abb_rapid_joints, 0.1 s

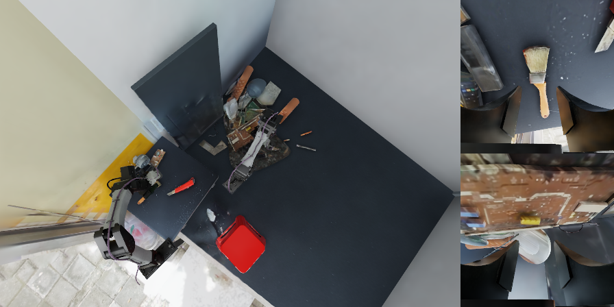R joints -76 154 74 -7 -23 109, 186 -655 148, 39 5 -92, 6 99 8, 56. L joints -30 113 79 -50 17 62, 310 104 393, -5 -32 -95, -100 7 3, 55. Camera -83 -146 1524, 19 -19 -96, -70 -71 0
T_ROB_R: MoveAbsJ [-75.9,153.7,73.5,-7.1,-22.9,109.0], vmax, fine, tool0;
T_ROB_R: g_MoveTo 56.1;
T_ROB_L: MoveAbsJ [-30.4,112.7,79.3,-49.7,17.4,61.9], vmax, fine, tool0;
T_ROB_L: g_MoveTo 55.5;

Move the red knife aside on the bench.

T_ROB_R: g_MoveTo 56.6;
T_ROB_L: MoveAbsJ [-35.0,107.3,81.1,-53.8,19.0,59.2], vmax, fine, tool0;
T_ROB_L: g_MoveTo 55.9;
